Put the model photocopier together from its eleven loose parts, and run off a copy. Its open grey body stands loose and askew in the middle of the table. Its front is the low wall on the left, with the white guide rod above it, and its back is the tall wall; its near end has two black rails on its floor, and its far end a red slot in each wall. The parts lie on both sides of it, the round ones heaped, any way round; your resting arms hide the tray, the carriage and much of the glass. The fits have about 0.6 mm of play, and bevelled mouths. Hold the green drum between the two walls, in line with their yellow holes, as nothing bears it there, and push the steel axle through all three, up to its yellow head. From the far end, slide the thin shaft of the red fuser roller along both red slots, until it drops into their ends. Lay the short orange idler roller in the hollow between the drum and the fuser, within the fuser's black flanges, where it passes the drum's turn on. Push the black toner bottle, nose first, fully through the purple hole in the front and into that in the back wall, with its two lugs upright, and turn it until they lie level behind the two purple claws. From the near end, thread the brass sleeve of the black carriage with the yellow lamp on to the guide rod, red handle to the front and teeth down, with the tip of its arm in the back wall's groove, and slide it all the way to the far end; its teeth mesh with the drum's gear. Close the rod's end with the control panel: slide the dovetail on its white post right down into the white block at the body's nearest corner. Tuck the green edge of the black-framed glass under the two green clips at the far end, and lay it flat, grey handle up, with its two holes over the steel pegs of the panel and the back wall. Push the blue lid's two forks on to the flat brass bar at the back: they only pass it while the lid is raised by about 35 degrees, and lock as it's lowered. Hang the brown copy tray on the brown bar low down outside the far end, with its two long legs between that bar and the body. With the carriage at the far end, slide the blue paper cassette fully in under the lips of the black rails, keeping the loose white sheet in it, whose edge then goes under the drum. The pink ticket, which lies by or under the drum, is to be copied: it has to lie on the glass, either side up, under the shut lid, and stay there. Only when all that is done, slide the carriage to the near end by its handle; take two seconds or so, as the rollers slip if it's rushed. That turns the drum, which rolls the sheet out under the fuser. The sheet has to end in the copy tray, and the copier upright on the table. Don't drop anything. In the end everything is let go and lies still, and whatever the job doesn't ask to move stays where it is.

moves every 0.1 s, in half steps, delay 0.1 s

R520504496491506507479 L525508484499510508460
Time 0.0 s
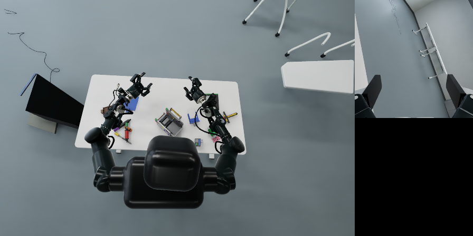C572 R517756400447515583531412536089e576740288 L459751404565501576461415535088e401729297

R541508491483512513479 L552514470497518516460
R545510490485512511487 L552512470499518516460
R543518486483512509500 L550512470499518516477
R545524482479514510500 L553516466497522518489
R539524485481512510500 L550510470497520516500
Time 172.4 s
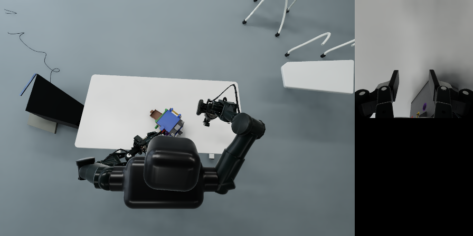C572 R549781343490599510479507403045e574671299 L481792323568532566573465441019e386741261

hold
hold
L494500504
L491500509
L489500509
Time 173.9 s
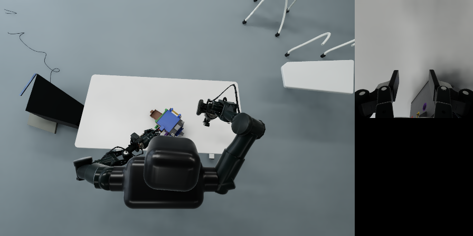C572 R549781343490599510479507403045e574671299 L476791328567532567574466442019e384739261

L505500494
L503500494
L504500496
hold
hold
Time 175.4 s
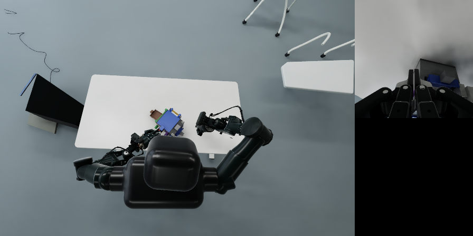C572 R535793331462590523459506409004e586682295 L477791327568532566574465442019e384739260

R460542449506520528500
R460542447506520526500
R460544447508520525500
R459542445506518524500
R474530458501512514500 Le501504490
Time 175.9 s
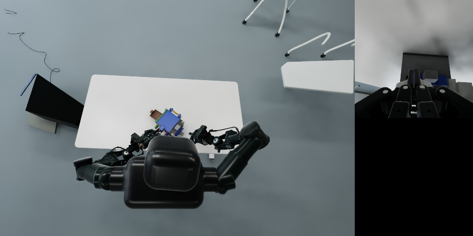C572 R524802321448575540442504418004e590698295 L477791327568532566574465442019e384739260

R474520478499506508500 L494502502e499502490
R467516495503506508500 L489502507
R478510496502504506500e500532496 L489502509
R491506493e507516491 L485502511
R502502498 L481500516
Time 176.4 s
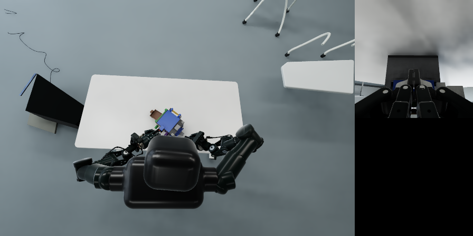C572 R518806317444570544438500422004e589708295 L477791327569532565572464441019e384739260

L478502520
L478502520
L476502522
L474502522
L476502522
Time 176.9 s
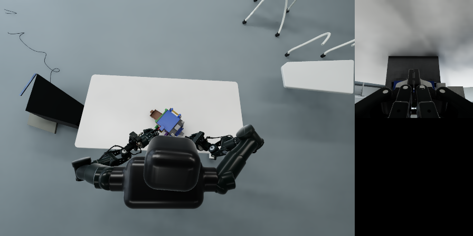C572 R518806317445570544438500422004e590709295 L475791329569532565572464441019e383738260

Re509506489 L476502522
Re511506489 L476502522
L474502524
L478502520
L483502515
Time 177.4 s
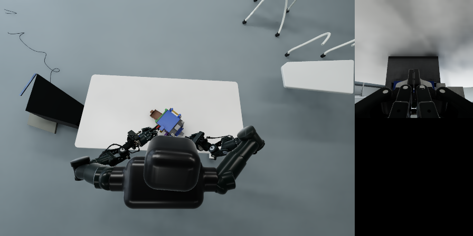C572 R518806317445571544438500422004e591710293 L472791331569532565572464440019e382737261

L485502513
L487502513
L487502513
L487502513
L489502511
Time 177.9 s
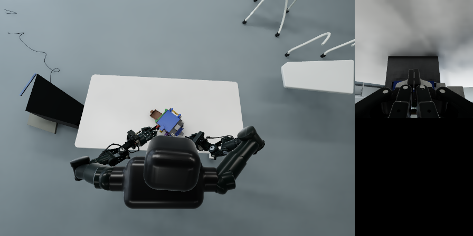C572 R518806317445570544438500422004e591710293 L471791331569532565572464441019e382737261

L489502511
L489502511
L489502511
L489502511
L489502511
L489502511
L489502511
L489502511
L489502511
R498498502500500500533 L489502511
R494496504500500500533 L489502511
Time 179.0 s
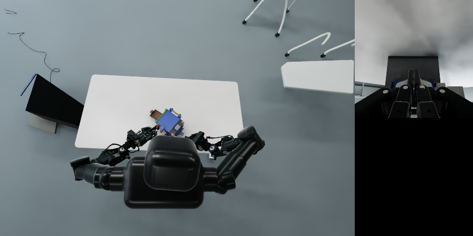C572 R518806317445571544438500422010e591710293 L471791331569532565572464441019e382737261

R491496507500502500521 L489502511
R491494509 L489502511
R487496511 L489502511
R481498516 L489502511
R479498518 L489502511
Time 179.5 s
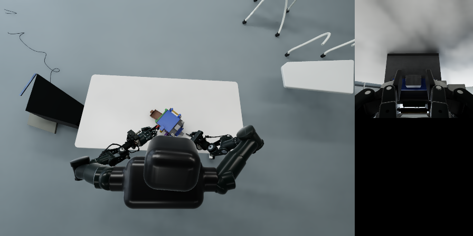C572 R516805319445571545437500422036e590710294 L471791331569532565572464441019e382737261

R479498518e494508502 L489502511
R479500518e496510500 L489502511
R481502516 L489502511
R489502509500500500485 L489502511
R496500502500498500485 L489502511
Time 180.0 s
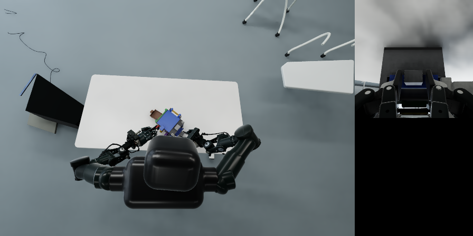C572 R511805323445571545437500422034e588712296 L471791331569532565572464441019e382737261

R500500502500500500490 L489502511
L489502511
L489502511
L489502511
R504500500500500500506 L489502511
R508500495 L489502511
R509500493 L489502511
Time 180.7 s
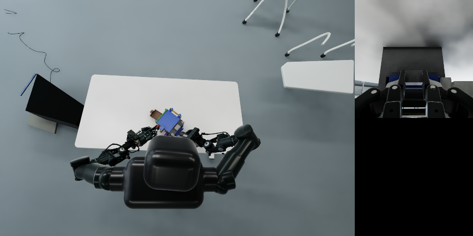C572 R511805323445571544437500422025e588712296 L471791331569532565572464441019e382737261

R509500493 L487502513
R511500493 L487502513
R511500491 L487502511
R511500491 L487502511
R511500491 L489502511
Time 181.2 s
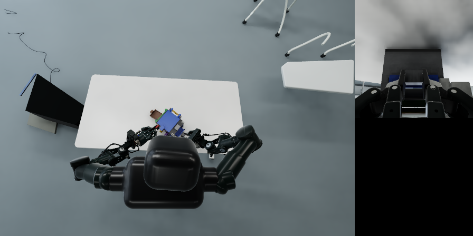C572 R513805321445571544437500422025e590711294 L471791332569532565572465441019e382736261

R511500491e515504485 L493502507
R511502491e515506485 L493502507
R507502493 L493502507
L495502506
L495500506
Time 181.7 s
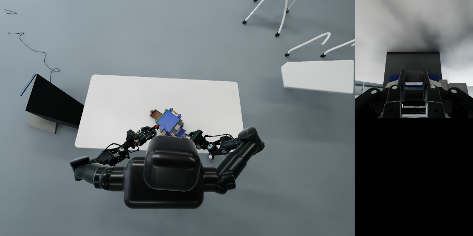C572 R515805319445571544437500422025e592711292 L470791332569532565573465441019e382736261

L494500504
L494500504
L496500504
hold
hold
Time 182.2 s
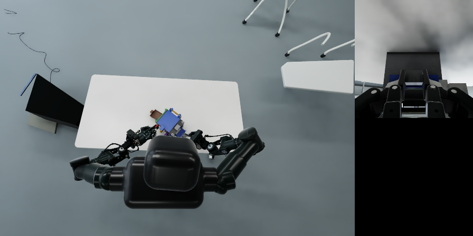C572 R515805319445571544437500422025e592711292 L470791333568532566573465441019e382736261

hold
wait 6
R494500504
R489500509
R485500511
R485498511
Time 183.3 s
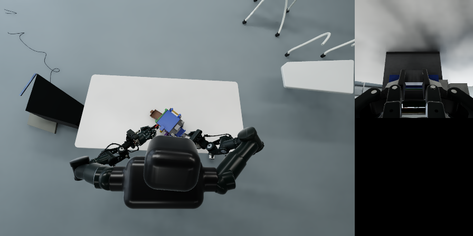C572 R514805320445571544437500422025e591712293 L470791333568532566573465441019e382736261

R485498513
R485498513
R485498513
R485498513
R485498513e496510500
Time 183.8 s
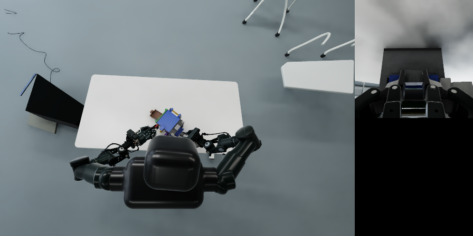C572 R511805322445571544437500422025e589712294 L470791333568532566573465441019e382736261

R485498511e498510498
R491498507
R491498509
R487498511
R489498509
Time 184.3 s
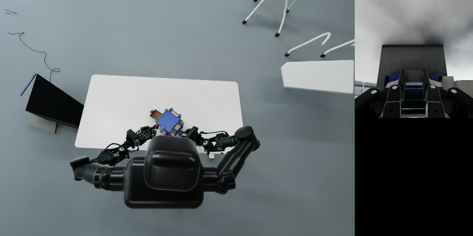C572 R509805324445571544437500422025e588714295 L470791333568532566573465441019e382736261

R494498504
R496498502
R496498502
R498498502
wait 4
R498500502500500500514 L498500502500500500510
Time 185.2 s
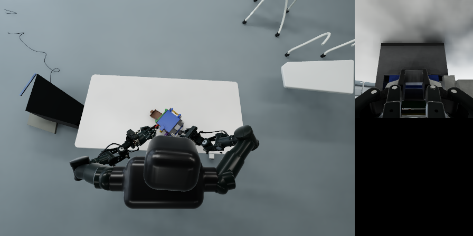C572 R508805325445571544437500422025e588714295 L470791333568532566573465441019e382736261

R498500502500500500511 L498500502500500500510
R500500500500500500507 L500500500502502500506
L504498496
L504498496
L504498496
